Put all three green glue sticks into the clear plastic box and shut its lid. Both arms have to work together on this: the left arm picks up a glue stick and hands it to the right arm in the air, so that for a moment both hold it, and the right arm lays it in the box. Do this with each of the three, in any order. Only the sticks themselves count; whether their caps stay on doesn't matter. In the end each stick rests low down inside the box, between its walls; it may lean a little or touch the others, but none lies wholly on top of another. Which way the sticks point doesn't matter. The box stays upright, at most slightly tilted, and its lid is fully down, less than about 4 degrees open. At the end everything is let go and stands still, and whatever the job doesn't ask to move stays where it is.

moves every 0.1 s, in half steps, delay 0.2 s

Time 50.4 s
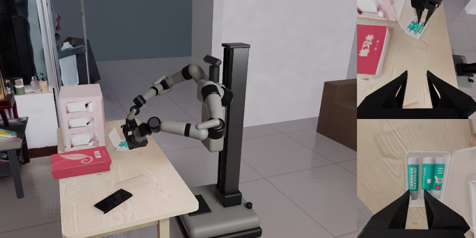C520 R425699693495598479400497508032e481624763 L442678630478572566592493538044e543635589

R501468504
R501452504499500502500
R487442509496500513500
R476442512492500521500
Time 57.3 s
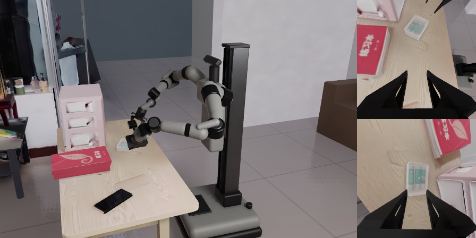C520 R431680692459583462410458506043e493617780 L442678630478572566592493538044e543635589

hold
hold
hold
hold
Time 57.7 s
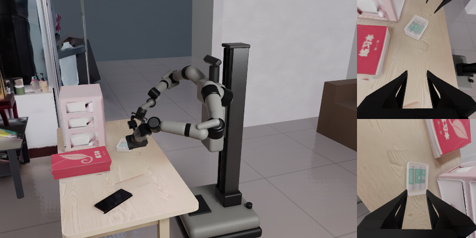C520 R431680692459583463410458506043e493617780 L442678630478572566592493538044e543635589

hold
hold
hold
hold
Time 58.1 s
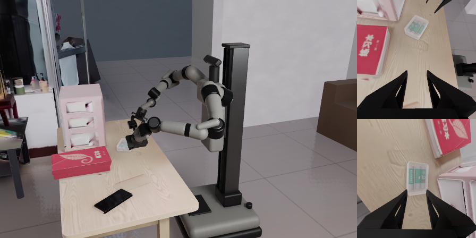C520 R431680692459583463410458506043e493617780 L442678630478572566592493538044e543635589

hold
hold
hold
hold
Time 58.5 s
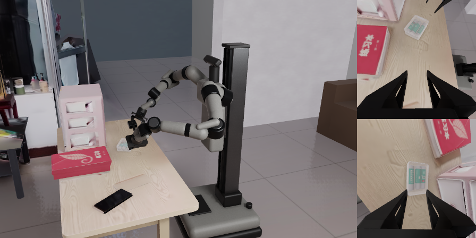C520 R431680692459583463410458506043e493617780 L442678630478572566592493538044e543635589

hold
hold
hold
hold
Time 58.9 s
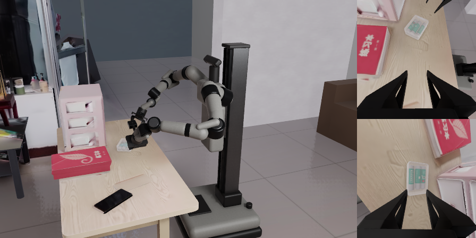C520 R431680692459583463410458506043e493617780 L442678630478572566592493538044e543635589

done
